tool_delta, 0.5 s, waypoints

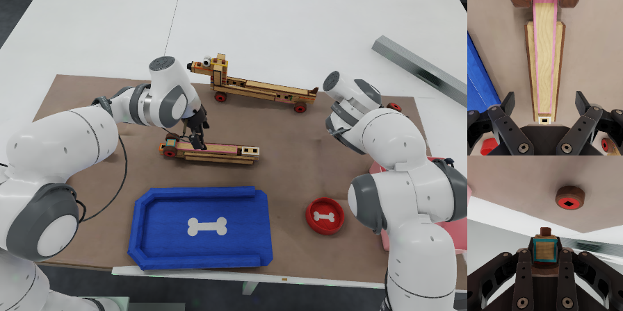R 597 867 700, 81 58 7, -24 23 94, 32. L -80 856 576, 27 96 -2, 6 0 100, 87. Camera 975, 2 86 51, 100 -2 0

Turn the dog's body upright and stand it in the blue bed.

R511533534498487494469 L500500500500500500501
